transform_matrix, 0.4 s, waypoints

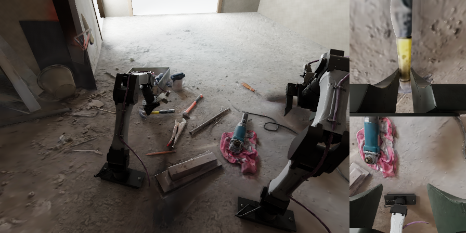R 273 -359 318, 46 0 -89, -2 -100 -1, 87. L 442 351 27, 6 -21 -98, -92 -38 2, 20. Camera -381 -52 790, 72 21 -66, 27 -96 0
right matrix: 0.889 -0.020 0.458 0.273 -0.021 -1.000 -0.003 -0.359 0.458 -0.007 -0.889 0.318; gripper: 0.087
left matrix: 0.378 -0.924 0.061 0.442 -0.900 -0.382 -0.210 0.351 0.217 0.024 -0.976 0.027; gripper: 0.020

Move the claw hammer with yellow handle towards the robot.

right matrix: 0.888 -0.020 0.459 0.273 -0.021 -1.000 -0.003 -0.359 0.459 -0.007 -0.888 0.318
left matrix: 0.330 -0.942 0.066 0.437 -0.910 -0.336 -0.242 0.345 0.250 0.019 -0.968 0.015; gripper: 0.000
